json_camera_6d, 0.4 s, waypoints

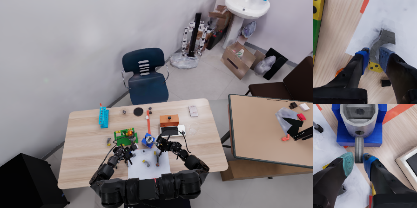R 5 291 1207, -61 7 79, 47 -77 43, 12. L -187 373 1216, 24 36 90, 54 72 -43, 12. Camera 1251, -2 -50 -87
{"right": {"position": [0.005, 0.291, 1.207], "rotation": [-0.638, -0.635, -0.436, 0.471, -0.769, 0.432], "gripper": 0.012}, "left": {"position": [-0.187, 0.373, 1.216], "rotation": [0.806, -0.592, 0.018, 0.540, 0.721, -0.435], "gripper": 0.012}}

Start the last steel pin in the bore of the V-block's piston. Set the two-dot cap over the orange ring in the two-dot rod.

{"right": {"position": [0.005, 0.291, 1.207], "rotation": [-0.638, -0.635, -0.436, 0.471, -0.769, 0.432], "gripper": 0.000}, "left": {"position": [-0.189, 0.374, 1.216], "rotation": [0.806, -0.592, 0.028, 0.544, 0.721, -0.430], "gripper": 0.000}}
